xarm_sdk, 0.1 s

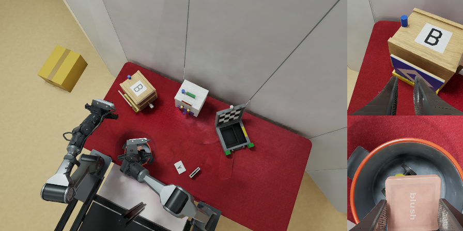R 135 132 116, 30 17 -94, 50 -87 0, 46. L 289 346 235, 82 8 -57, 9 -100 -1, 15. Camera 99 -110 1290, 24 13 -96, 42 -91 -1
right.set_servo_cartesian([135.1, 132.0, 115.5, 180.0, -20.2, 30.1])
right.set_gripper_position(391)
left.set_servo_cartesian([289.1, 346.4, 235.0, -179.4, -55.0, 4.8])
left.set_gripper_position(124)

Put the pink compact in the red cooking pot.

right.set_servo_cartesian([136.3, 135.5, 83.8, 180.3, -20.2, 30.3])
right.set_gripper_position(296)
left.set_servo_cartesian([289.1, 346.5, 235.0, -179.4, -55.0, 4.7])
left.set_gripper_position(121)
